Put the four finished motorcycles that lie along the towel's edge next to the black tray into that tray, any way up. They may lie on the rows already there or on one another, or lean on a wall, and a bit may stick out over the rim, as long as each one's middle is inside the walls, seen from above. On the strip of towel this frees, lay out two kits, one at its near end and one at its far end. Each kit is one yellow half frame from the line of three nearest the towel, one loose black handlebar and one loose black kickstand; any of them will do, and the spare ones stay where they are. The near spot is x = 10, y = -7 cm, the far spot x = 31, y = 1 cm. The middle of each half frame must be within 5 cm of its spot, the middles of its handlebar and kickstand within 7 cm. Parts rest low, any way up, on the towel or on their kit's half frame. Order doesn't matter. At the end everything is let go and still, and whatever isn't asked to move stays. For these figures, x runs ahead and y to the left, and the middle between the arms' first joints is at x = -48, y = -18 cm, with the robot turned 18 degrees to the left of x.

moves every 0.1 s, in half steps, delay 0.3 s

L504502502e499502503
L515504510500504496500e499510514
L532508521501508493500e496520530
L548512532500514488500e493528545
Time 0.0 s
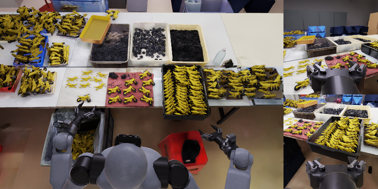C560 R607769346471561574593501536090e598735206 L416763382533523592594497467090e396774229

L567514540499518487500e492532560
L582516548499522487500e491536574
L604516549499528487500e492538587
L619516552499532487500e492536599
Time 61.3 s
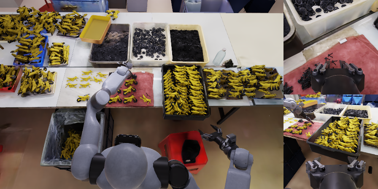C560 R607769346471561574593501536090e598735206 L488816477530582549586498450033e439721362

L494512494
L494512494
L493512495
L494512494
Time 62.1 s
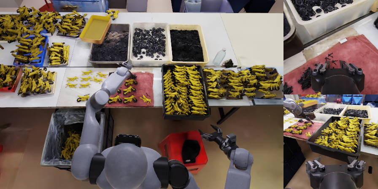C560 R607769346471561574593501536090e598735206 L488816477530581550586498450033e438721362

L494510494
L494510494
L494510494
L494510494
L494510494497500502495
L494510494497500502495
L494510494498500501492
L497510495498500501492
L499510494498500501492
L501510493498500501492
L502510492498500501492
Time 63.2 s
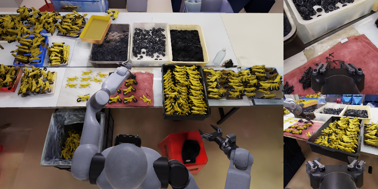C560 R607769346471561574593501536090e598735206 L487816477530582549587499450025e438721362

L502510492497502499492
L504508491497502499492
L501508493498500501493
L501510493498500501495
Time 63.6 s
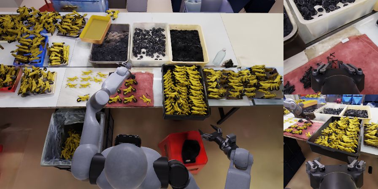C560 R607769346471561574593501536090e598735206 L487816477529582549587499450018e438721362

L501508493497502499506
L502488496
L500468500
L500436504
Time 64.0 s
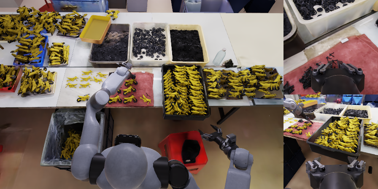C560 R607769346471561574593501536090e598735206 L487816477529582549587499450018e438721362

L500408509
L500430509
L505468504
L502496499
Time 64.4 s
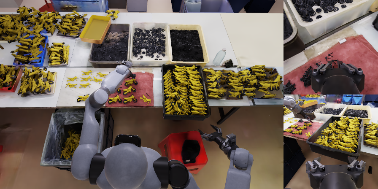C560 R607769346471561574593501536090e598735206 L487810476529583547586498450018e437717362

L499496503
L499494503
L501496502
L499496503
